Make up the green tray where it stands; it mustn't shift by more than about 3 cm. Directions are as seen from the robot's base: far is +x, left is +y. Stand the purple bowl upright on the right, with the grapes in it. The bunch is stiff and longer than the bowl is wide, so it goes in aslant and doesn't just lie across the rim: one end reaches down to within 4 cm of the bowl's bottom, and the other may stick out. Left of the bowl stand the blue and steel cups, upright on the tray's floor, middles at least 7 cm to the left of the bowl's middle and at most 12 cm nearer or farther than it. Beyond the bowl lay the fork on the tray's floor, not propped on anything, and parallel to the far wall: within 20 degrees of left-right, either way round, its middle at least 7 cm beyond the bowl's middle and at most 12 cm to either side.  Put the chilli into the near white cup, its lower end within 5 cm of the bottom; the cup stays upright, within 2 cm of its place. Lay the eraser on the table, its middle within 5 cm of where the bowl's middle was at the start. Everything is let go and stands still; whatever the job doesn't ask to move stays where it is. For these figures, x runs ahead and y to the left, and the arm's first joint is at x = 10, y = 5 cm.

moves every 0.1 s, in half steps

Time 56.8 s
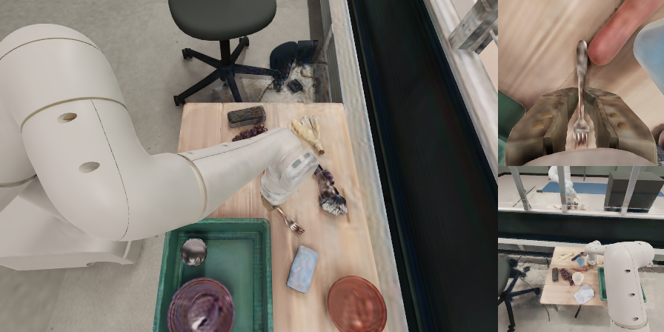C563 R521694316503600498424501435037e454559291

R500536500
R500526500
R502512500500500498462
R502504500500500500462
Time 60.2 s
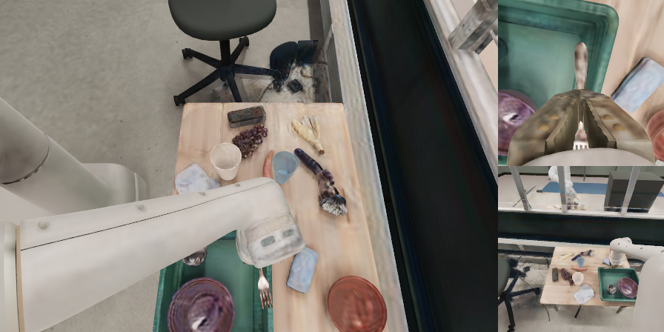C563 R506671272502600497401501489009e429544270

R453554407498536502491e479522455
R457582453500518502491
R466596485
R470596501
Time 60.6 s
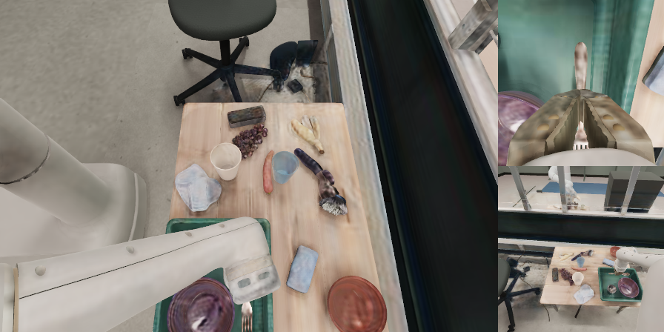C563 R500686263502600496400502501009e429549264

R472590501
R476566499
R482546499
R490524500500500502514
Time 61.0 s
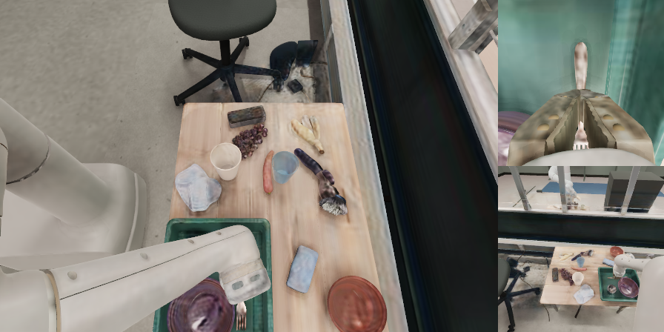C563 R497697263501600496400501501010e433554263

R492512500500500502513
R496504498500500502510
R496504498
R498504500
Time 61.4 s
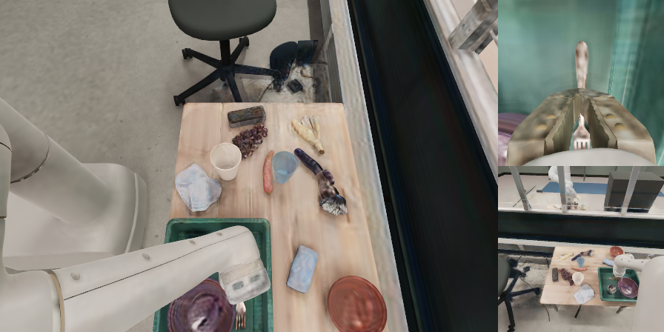C563 R496698263500600497400500501021e433554263

R498504498
R498504498
R498504498
R496504498
R496504498
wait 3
R502486500
R506468500
R518434501
R528412501
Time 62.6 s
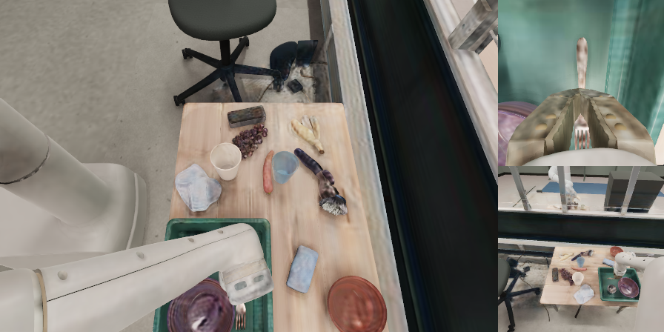C563 R497690263499600496400499501021e431551264

R538404515500500496510
R539406531500500496510
R546428573500498498540
R551448610500496498536
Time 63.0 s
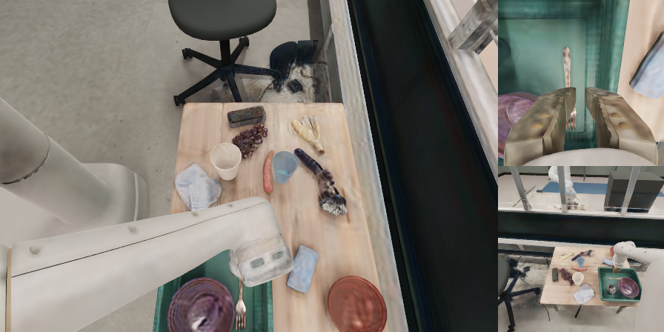C563 R504674272500600496400500502052e429545268

R552464632500494498540
R550464634500494498535
R550466634500494498540e537504547
R550466634500494498528e539508547
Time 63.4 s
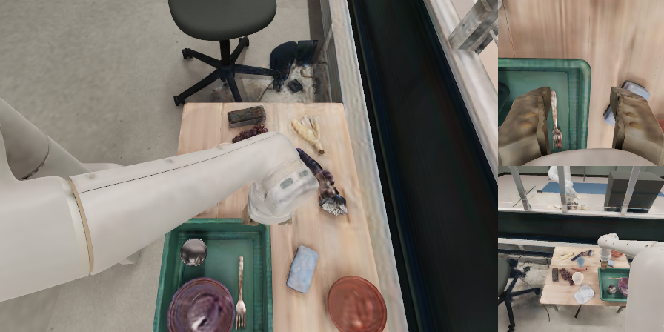C563 R512668294500600495400500500102e435544277

R548470634502494500525
R546470633502494500515
R546470633500494500510
R546470631
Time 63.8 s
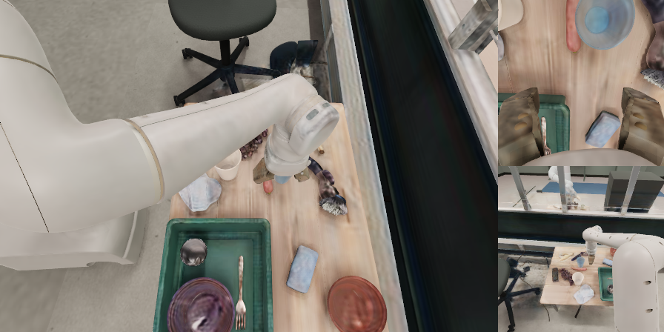C563 R523661322500600496400500497128e445546290

R542488621
R537504607502496500500
R518524563
R507538528
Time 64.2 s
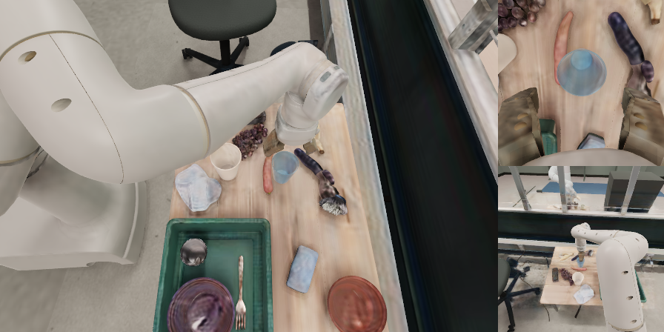C563 R529662339500600497400500495129e452550301

R502526506
R498510504
hold
hold
R500520502
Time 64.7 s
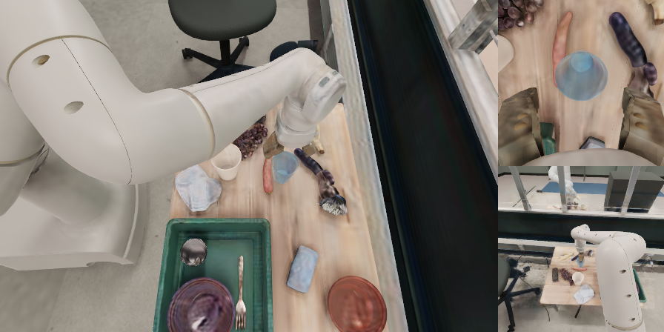C563 R529665339500600497400500495129e453552301

R500540502
R498568502
R498582500
R494570498
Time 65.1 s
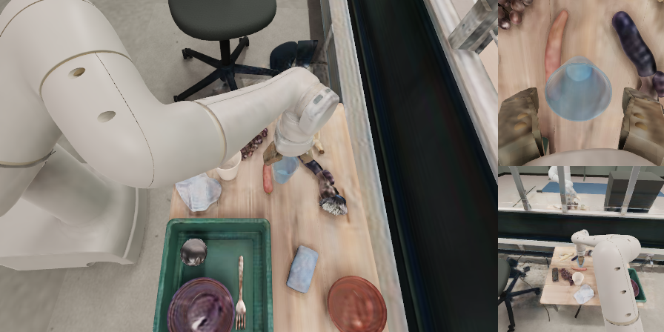C563 R529676340501600497400501495129e456556302

R496548498
R498522500500500500460
R498508500500500500460
R500500500500500500460
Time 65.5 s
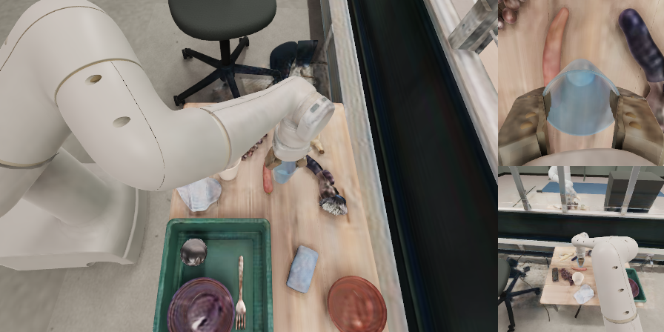C563 R529682340500600497400500495101e458559303

R500498500500500500460
R500500500500500500460
R500500500500500500460
R500484500
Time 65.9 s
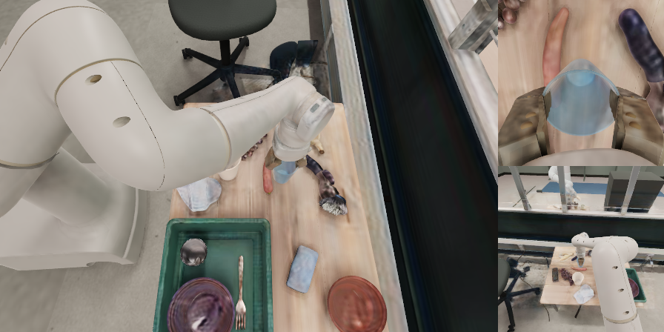C563 R529682339500600496400500495101e458558303

R500470500
R502438502
R504418502
R506406504
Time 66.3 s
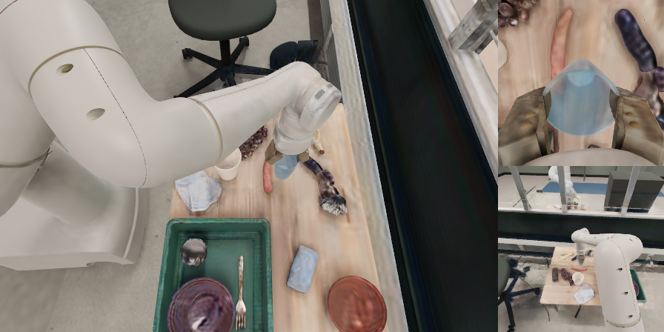C563 R528670339500600496400499495101e455554302

R506408504
R506428504
R506448506
R502474504
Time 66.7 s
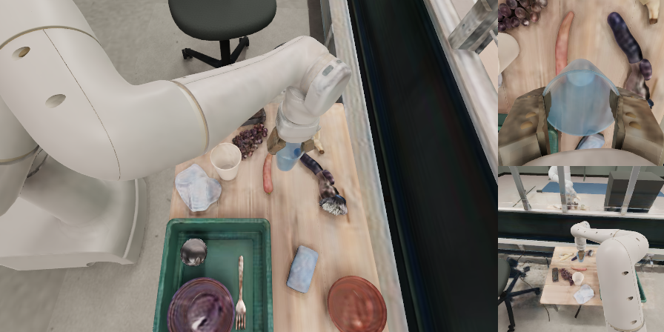C563 R529658339500600496400500495101e451549301

R502488504
R500496502
R500496502
R500496502
R500498502
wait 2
R490498486500506500490
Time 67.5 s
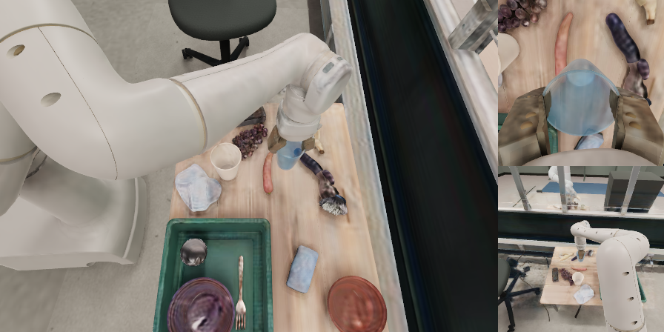C563 R529657339500600496400500495101e451548301

R479496471500514500490
R458492437500528500490
R441492412500540500490
R429488388500548498490
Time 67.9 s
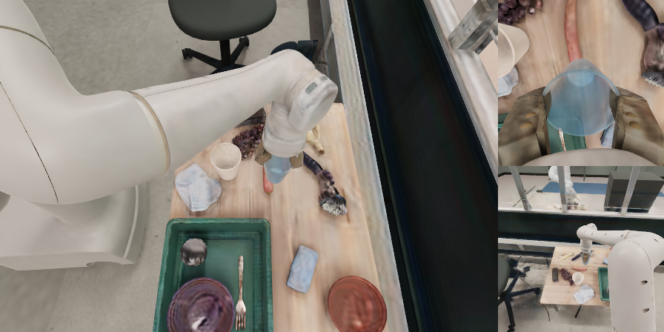C563 R519657326499600496402500519101e442542292

R424486382500550498490
R422486378500552500490
R422486380500552500490
R420488379500552500490
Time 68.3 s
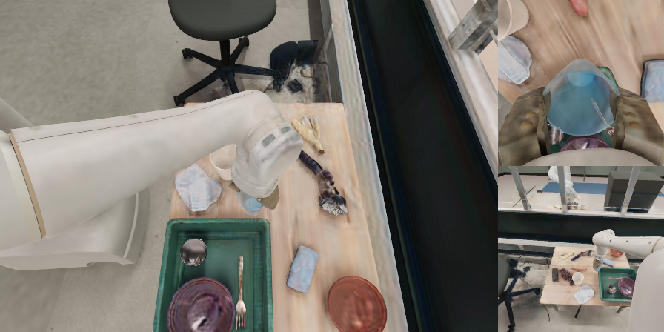C563 R502655302498600497416500554101e425534279

R420488379500552500490
R425504386498548500490
R431520392498546498490e435492454
R456558433500528500490e481514465
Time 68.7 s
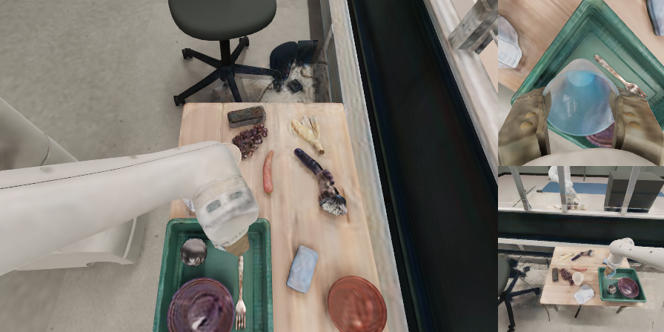C563 R489658280498600497438501578101e413531271

R479588469500510500490
R490602496
R492598500
R496574500
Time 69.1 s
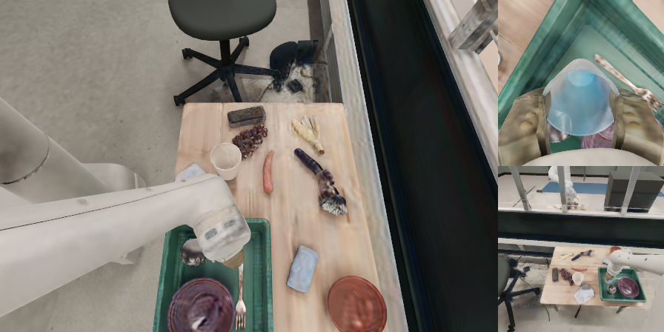C563 R487676278498600497440501580101e419537269

R494552500
R498524498500500502515
R498510500500500502515
R500502500500500500512
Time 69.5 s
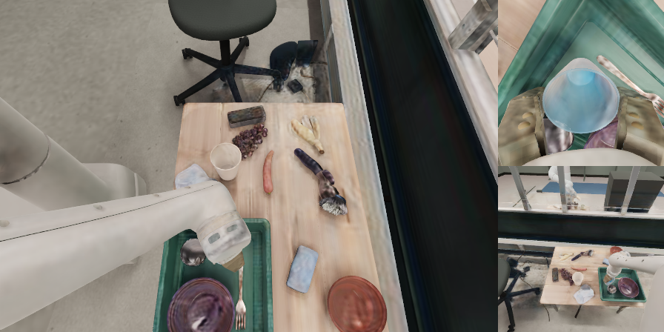C563 R486680278497600497440501580112e423539269

hold
hold
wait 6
R500484500
R500468500
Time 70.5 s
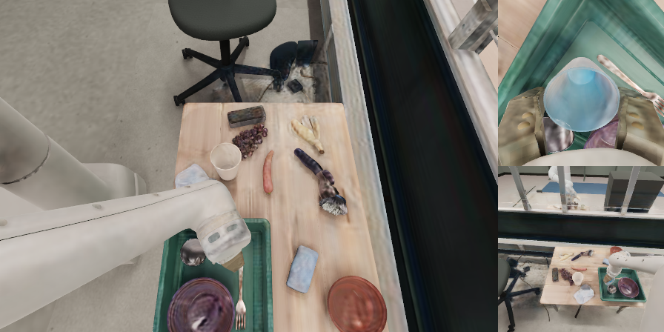C563 R486680278497600497440500580113e422539269

R508438504502498498500
R514418510506494498500
R543448545522470491470
R570490578536450485470
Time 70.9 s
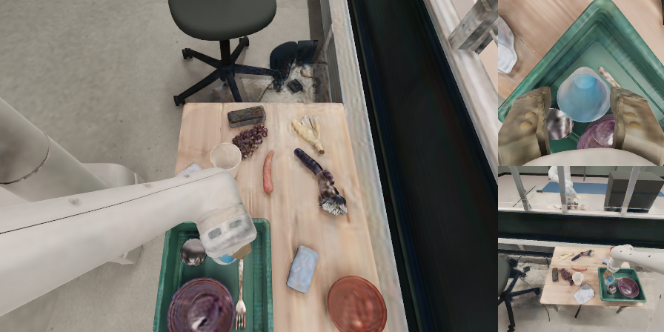C563 R490668283500600504430497572102e417536267

R573516590540446485464
R573524590541444483478
R573524590541446479484
R573526592541446477492
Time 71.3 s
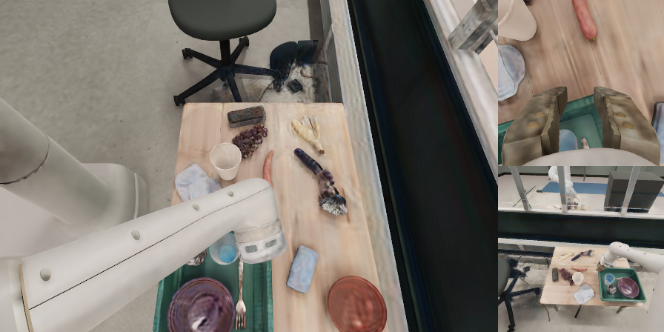C563 R508671306505592538404494527062e427553260

R560534582533458481500
R546544575526470485500
R524540553516482492500
R509536530506496500500
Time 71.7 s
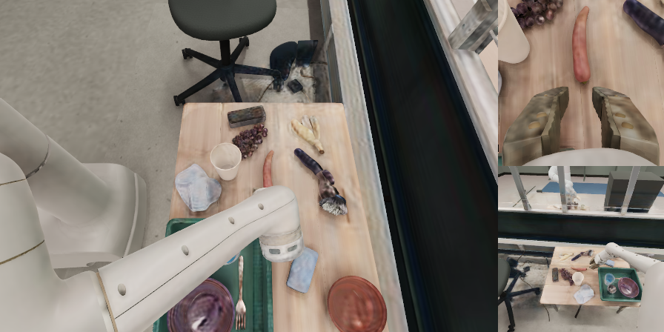C563 R516679320504585552400500508060e436567258

R504518514
R502504508
hold
hold
R502510510
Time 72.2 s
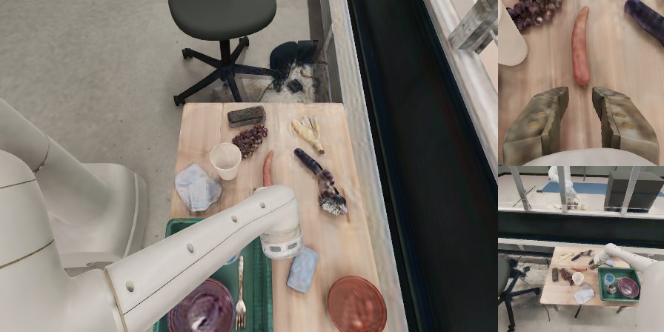C563 R517680321504585553400500508060e438569259

R501522518
R499546530
R501560540
R499560542
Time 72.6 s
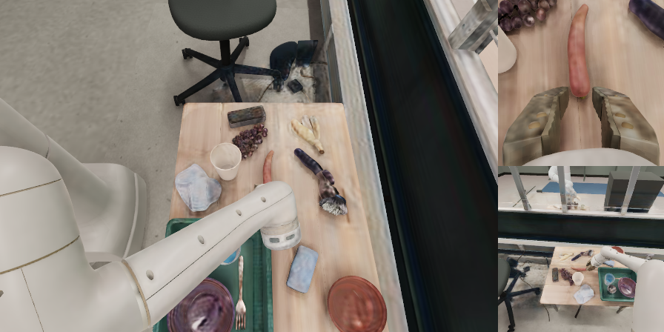C563 R518689327505585553400500508060e442573261

R499554536
R499540526
R497528518
R498514508500500500460
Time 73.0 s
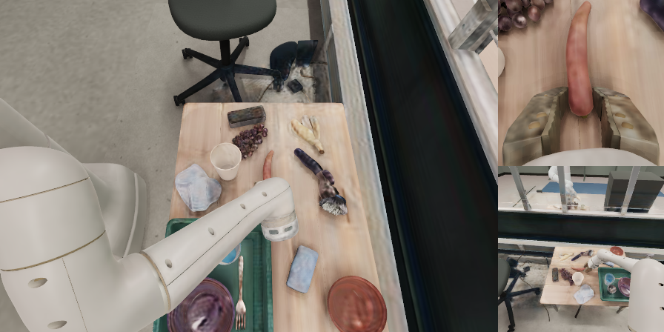C563 R518696332504585553400500508053e446578263

R498506502500500500460
R500502500500500500460
R500502500500500500471
R500500500500500500472
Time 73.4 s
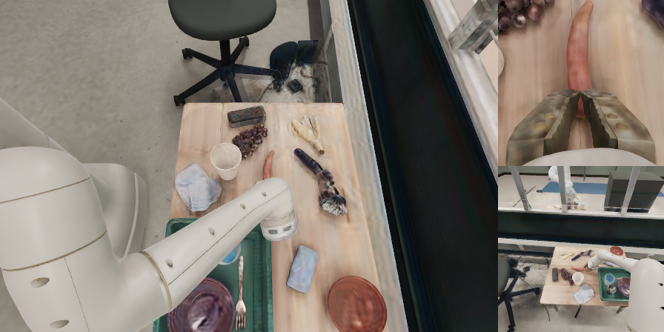C563 R517697332504585553400500508028e446578263

R500500500500500500473
R500500500500500500473
R500486500
R500470500
R500438500
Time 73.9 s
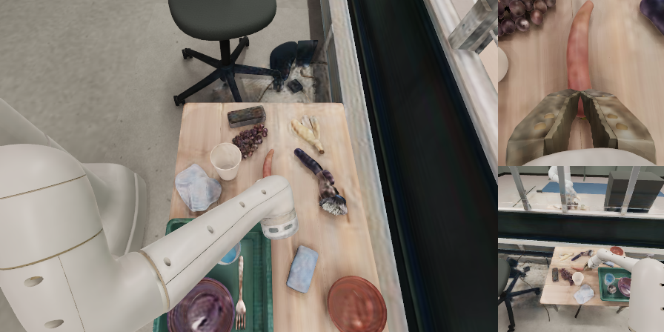C563 R517693332504585553400500508027e445575263

R502418498
R504408496
R502408498
R502428498
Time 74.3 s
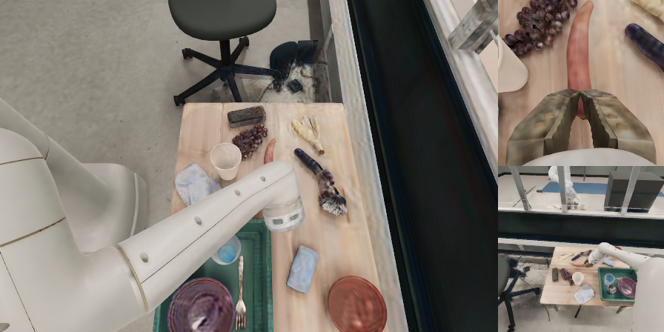C563 R517677332504585553400500508027e440567263

R502448498
R500474498
R502488498
R500496500
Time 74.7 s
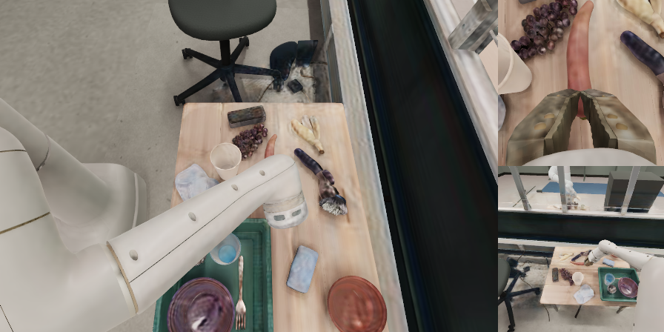C563 R517672332504585553400500508027e438564263

R500496500
R500496498
R500496500
R500496500
R500496500
R500496498
R500496498
R500496498
R500496500
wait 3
R496482498494500502490
R490466498490500502490
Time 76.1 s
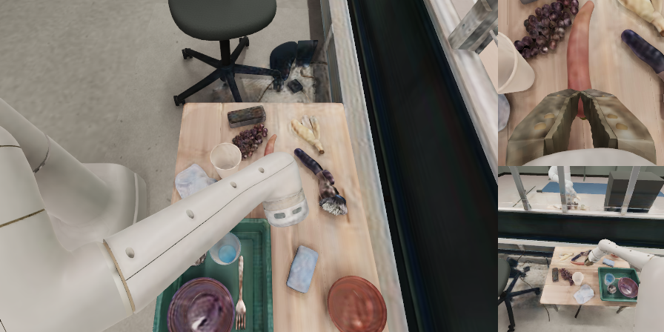C563 R516670332504586551400499509027e437560264

R484430500480498499490
R476404495472498501490
R474376499466498499490
R470368499464498499490
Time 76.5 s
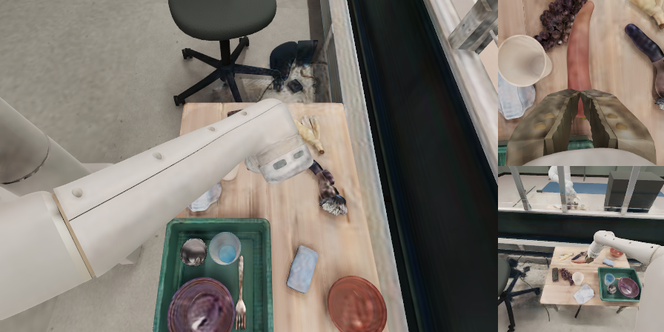C563 R510651330501595531400498509027e430544272

R458386499448496498490
R446412494432496500490
R438448502426494504490
R438478504424494504490
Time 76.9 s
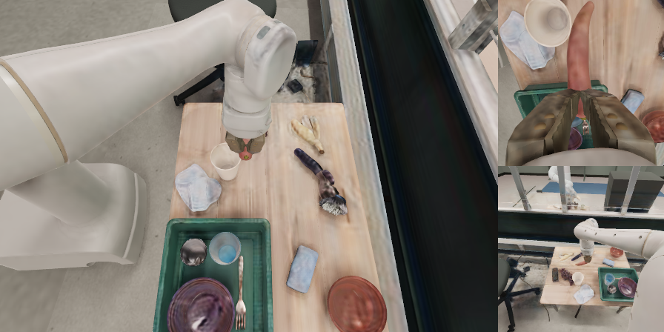C563 R500637325499599489401500510027e425531285

R434494506426494504490
R430496506430494506490
R446522512448494504490
R463548521464496503490
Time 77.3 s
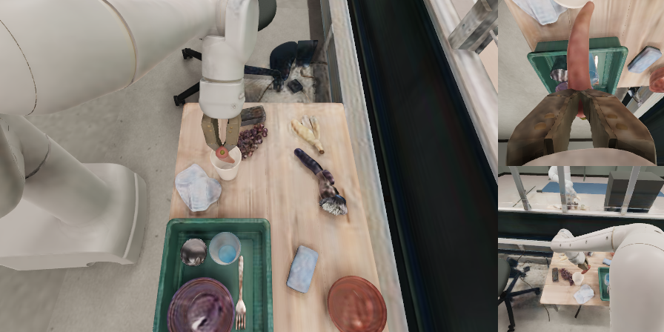C563 R487637324496582443400502509027e433530301

R481564523482496503490
R497570528496496502490e534514561
R501576526e532514563
R501578528
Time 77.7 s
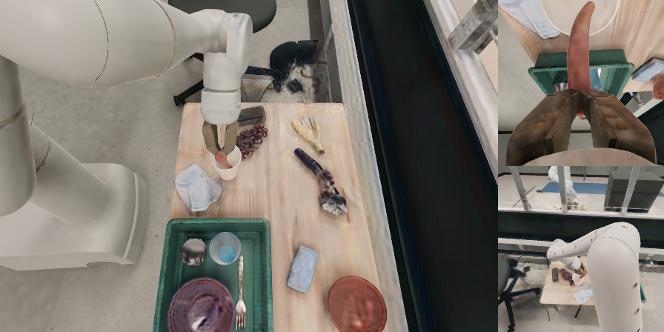C563 R485652329496578438400502508027e442535314

R501580528
R501578526
R501560520
R502540514e517514541
